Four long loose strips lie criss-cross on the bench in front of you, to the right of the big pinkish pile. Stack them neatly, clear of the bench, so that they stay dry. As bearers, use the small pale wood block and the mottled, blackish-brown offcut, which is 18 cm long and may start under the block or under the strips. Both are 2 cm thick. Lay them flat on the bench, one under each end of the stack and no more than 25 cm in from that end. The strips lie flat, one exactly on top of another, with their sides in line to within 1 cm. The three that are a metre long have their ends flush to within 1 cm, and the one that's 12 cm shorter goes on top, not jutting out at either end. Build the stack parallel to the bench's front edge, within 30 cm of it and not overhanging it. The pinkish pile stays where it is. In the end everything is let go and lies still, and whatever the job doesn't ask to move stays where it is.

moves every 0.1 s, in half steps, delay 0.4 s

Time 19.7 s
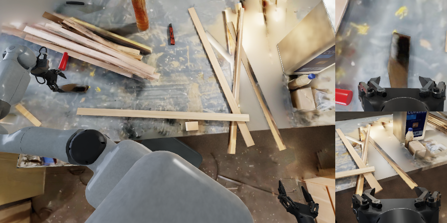C575 R626684223520559578597499476090e537650110 L349730351509600501505501400088e356630266

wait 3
L500508500500500500493
L501518502500500500493
L501520502500500500495
L501516502
L500514500500500500494
L501514502500500500494e500514500
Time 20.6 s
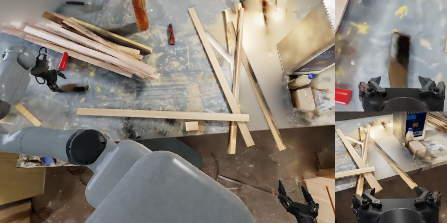C575 R626684223520559578597499476090e537650110 L348731351509600501506501400085e356630267

L501514502500500500495e500516500
L501512502
L499510503
L499510503
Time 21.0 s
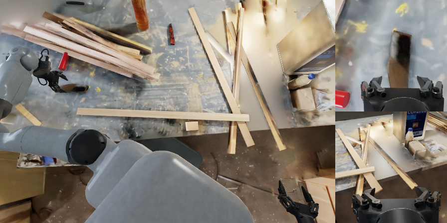C575 R626684223520559578597499476090e537650110 L348735351509600501506501400079e357631268

L501510502
L500510500
L501508502
L501508502
